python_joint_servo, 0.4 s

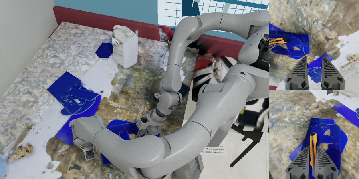R joints -4 7 -122 -98 120 -17 -45, 286 255 55, 21 39 -90, 88 -47 0, 26. L joints -55 87 163 -100 120 -40 28, 463 444 156, 28 -20 -94, 57 82 0, 65. Camera -1 708 1210, 35 -49 -79, -81 -59 1
right.servo_j([-0.077, 0.116, -2.128, -1.715, 2.100, -0.305, -0.790])
right.gripper.move(0.026)
left.servo_j([-0.954, 1.511, 2.844, -1.745, 2.100, -0.706, 0.486])
left.gripper.move(0.065)

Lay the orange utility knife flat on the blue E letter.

right.servo_j([-0.087, 0.123, -2.135, -1.700, 2.092, -0.302, -0.783])
right.gripper.move(0.020)
left.gripper.move(0.067)
